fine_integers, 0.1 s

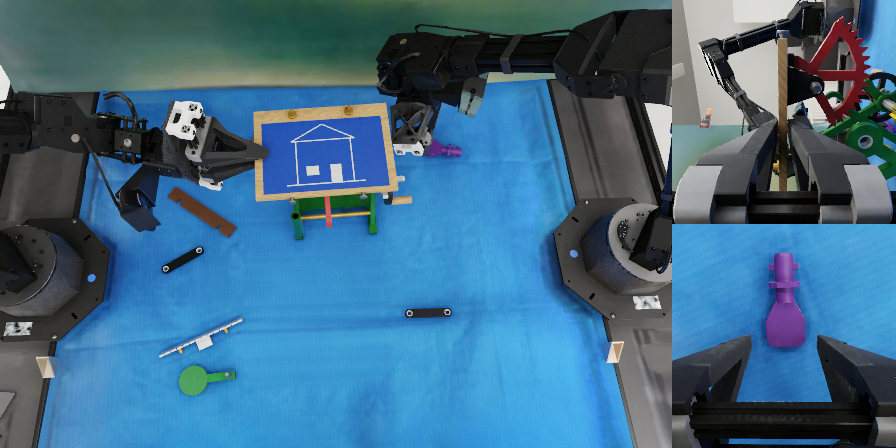R 237 -179 39, -12 -38 -91, -95 32 -1, 49. L 96 95 232, -21 -98 0, 1 0 -100, 6. Camera -207 3 771, 36 -1 -93, -3 -100 0
23676,-17923,3853,16182,-22681,3500,4916,9634,9464,23227,-2271,-21140,21143,583

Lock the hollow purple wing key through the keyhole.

23292,-18668,2788,16266,-22421,3576,5046,9613,9464,23238,-2271,-21140,21143,0
